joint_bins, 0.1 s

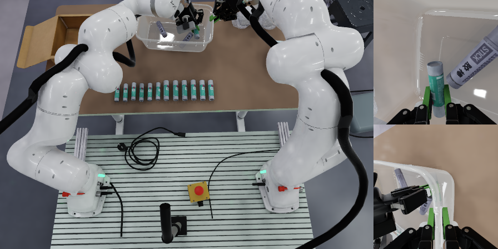R joints 24 26 -17 -98 56 121 -15, 664 -160 97, 6 64 -77, -7 -77 -64, 15. L joints -23 54 -13 -60 -8 125 149, 677 -79 24, 3 -36 -93, -11 93 -36, 22. Camera -163 -17 1006, 34 -1 -94, -3 -100 0

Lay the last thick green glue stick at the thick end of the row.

128 128 128 128 128 128 128 0 130 121 128 123 127 126 128 0
